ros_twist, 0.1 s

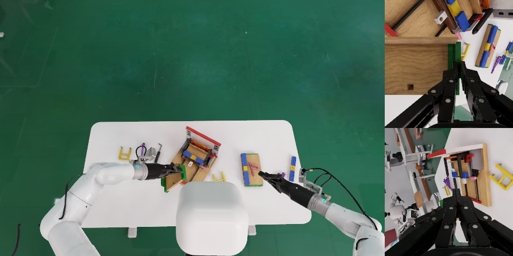R 465 -301 261, 59 68 -43, -32 -30 -90, 0. L 493 69 187, 31 -60 -73, 31 -67 68, 6. Camera 75 8 1393, 47 1 -88, 4 -100 1

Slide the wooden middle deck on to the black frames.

right_twist: {linear: {x: 0.000, y: 0.000, z: 0.000}, angular: {x: 0.00, y: 0.00, z: 0.00}}
right_gripper: {position: 0.000}
left_twist: {linear: {x: -0.005, y: -0.069, z: -0.027}, angular: {x: 0.47, y: -0.21, z: -0.51}}
left_gripper: {position: 0.000}
